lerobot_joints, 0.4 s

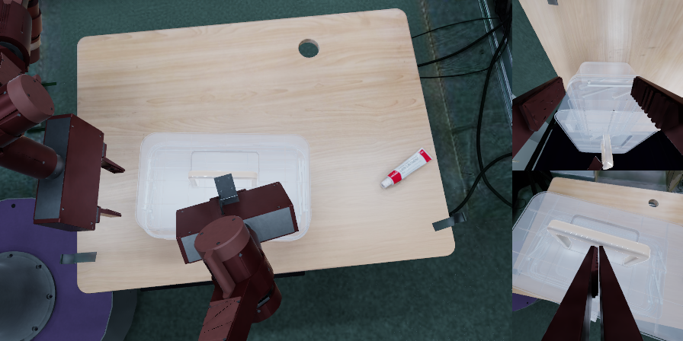R joints 79 89 -57 -89 15 -23 102, 499 -96 221, 10 59 -80, 99 -17 0, 0. L joints -18 97 -21 -101 129 -110 -66, 320 -6 182, 22 -13 -97, 43 90 -3, 73. Camera 474 -259 946, 11 23 -97, 90 -44 0
{"right_j1.pos": 79.4, "right_j2.pos": 88.8, "right_j3.pos": -57.2, "right_j4.pos": -89.5, "right_j5.pos": 14.7, "right_j6.pos": -23.1, "right_j7.pos": 101.6, "right_grip.pos": 0, "left_j1.pos": -18.2, "left_j2.pos": 97.0, "left_j3.pos": -21.0, "left_j4.pos": -100.9, "left_j5.pos": 129.4, "left_j6.pos": -110.0, "left_j7.pos": -65.6, "left_grip.pos": 79}

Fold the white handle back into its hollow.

{"right_j1.pos": 83.2, "right_j2.pos": 100.9, "right_j3.pos": -61.7, "right_j4.pos": -85.4, "right_j5.pos": 16.7, "right_j6.pos": -25.8, "right_j7.pos": 112.1, "right_grip.pos": 0, "left_j1.pos": -17.4, "left_j2.pos": 96.5, "left_j3.pos": -18.5, "left_j4.pos": -100.1, "left_j5.pos": 130.6, "left_j6.pos": -108.3, "left_j7.pos": -63.8, "left_grip.pos": 78}
